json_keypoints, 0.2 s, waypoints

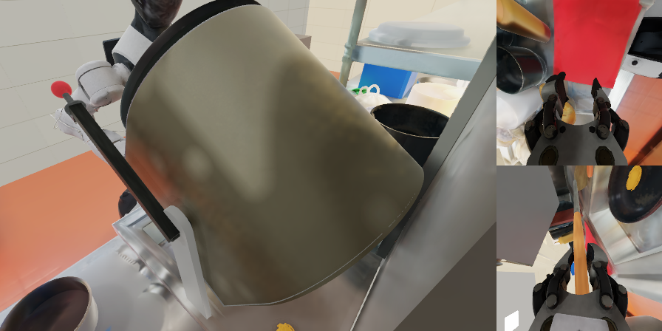R 297 -174 254, 84 45 -30, -34 1 -94, 23. L 310 327 379, 28 -37 -88, -95 -24 -20, 45. Camera 919 -544 846, -52 60 -60, 76 65 0
{"right": {"points": [195.5, -227.9, 290.4, 303.7, -174.2, 274.2, 289.3, -174.0, 234.2]}, "left": {"points": [276.1, 371.7, 484.7, 279.2, 319.4, 371.9, 340.9, 334.9, 385.1]}}

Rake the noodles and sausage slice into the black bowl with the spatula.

{"right": {"points": [156.0, -225.4, 289.2, 264.0, -178.8, 263.7, 257.4, -178.3, 244.8]}, "left": {"points": [275.8, 371.6, 484.5, 278.9, 319.1, 371.7, 341.4, 335.2, 385.2]}}
